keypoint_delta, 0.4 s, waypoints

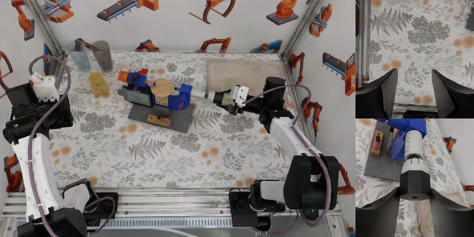R 176 748 506, -90 22 38, 25 -48 84, 43. L -373 720 406, -7 71 70, 99 0 10, 51. Camera 954, 2 87 49, 100 -2 0

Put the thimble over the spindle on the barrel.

R496502501511480535490521463 L500500500505500500496500499
